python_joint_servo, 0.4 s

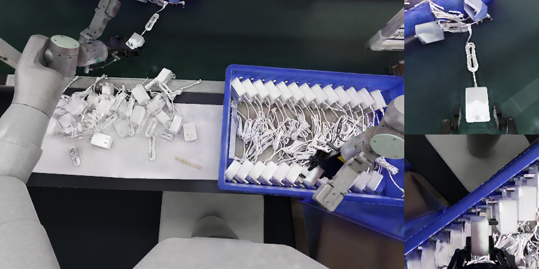R joints -71 108 42 -119 -1 -11 60, 236 -263 73, -19 15 -97, 61 79 0, 25. L joints -47 43 53 -55 -42 28 -29, 622 290 27, 60 -37 -71, -53 -85 -1, 53. Camera 159 37 767, 23 2 -97, 4 -100 -1
right.servo_j([-1.247, 1.892, 0.728, -2.083, -0.009, -0.194, 1.052])
right.gripper.move(0.025)
left.servo_j([-0.825, 0.745, 0.922, -0.964, -0.726, 0.488, -0.506])
left.gripper.move(0.053)

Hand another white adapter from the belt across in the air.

right.servo_j([-1.249, 1.919, 0.701, -2.072, -0.011, -0.189, 1.024])
right.gripper.move(0.000)
left.servo_j([-0.839, 0.715, 0.931, -0.917, -0.717, 0.473, -0.515])
left.gripper.move(0.012)
